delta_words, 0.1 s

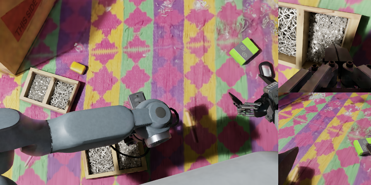R 294 952 284, -41 57 71, 86 -1 51, 101. L -18 1117 143, -17 98 -6, 92 18 34, 1. Camera 1183, 0 96 26, 100 0 0

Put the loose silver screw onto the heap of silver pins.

L left 32 up 2 near 9 tipaway 1 tipright 2 close 1
